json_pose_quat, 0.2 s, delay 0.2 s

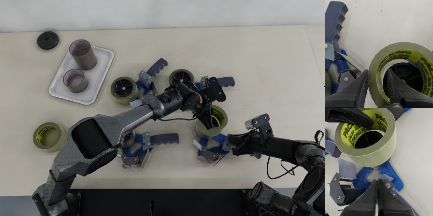R 194 -243 82, 36 59 -73, 43 -79 -43, 2. L 299 -165 94, 17 -47 -87, -95 -32 -1, 27. Camera -4 -14 850, 38 1 -93, -2 -100 -1
{"right": {"position": [0.194, -0.243, 0.082], "rotation": [0.277, -0.914, -0.163, -0.247], "gripper": 0.002}, "left": {"position": [0.299, -0.165, 0.094], "rotation": [0.146, 0.784, -0.564, 0.214], "gripper": 0.027}}

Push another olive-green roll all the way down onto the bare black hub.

{"right": {"position": [0.188, -0.244, 0.073], "rotation": [0.270, -0.921, -0.157, -0.232]}, "left": {"position": [0.279, -0.165, 0.094], "rotation": [0.136, 0.785, -0.572, 0.193], "gripper": 0.073}}
